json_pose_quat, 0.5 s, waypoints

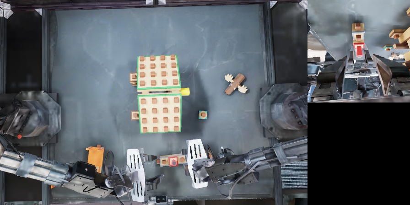R -160 -86 37, -1 20 -98, 100 8 0, 31. L -170 8 114, 5 -59 -81, 100 9 0, 54. Camera -8 15 856, 7 1 -100, -3 -100 -1
{"right": {"position": [-0.160, -0.086, 0.037], "rotation": [0.073, -0.673, -0.732, -0.070], "gripper": 0.031}, "left": {"position": [-0.170, 0.008, 0.114], "rotation": [0.227, 0.639, 0.704, -0.209], "gripper": 0.054}}

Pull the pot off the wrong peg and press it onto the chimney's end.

{"right": {"position": [-0.161, -0.084, 0.037], "rotation": [0.074, -0.674, -0.732, -0.072], "gripper": 0.000}, "left": {"position": [-0.168, 0.005, 0.110], "rotation": [0.228, 0.636, 0.707, -0.209], "gripper": 0.053}}
